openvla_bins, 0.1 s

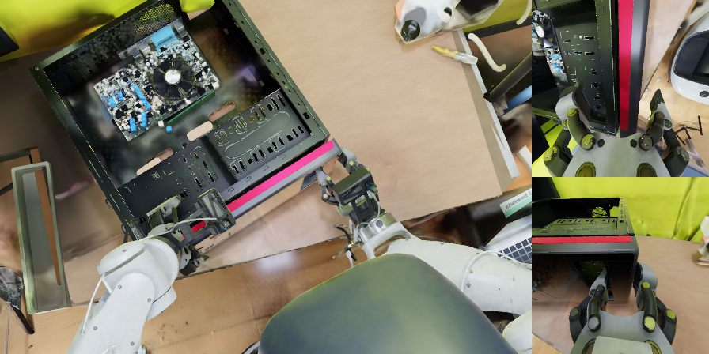R 114 -37 1234, -53 -81 25, 84 -52 11, 42. L -139 94 1163, 17 -23 96, 52 85 11, 103. Camera 1330, 0 -20 -98

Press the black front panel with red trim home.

128 128 128 128 128 128 0 128 128 130 128 128 128 217
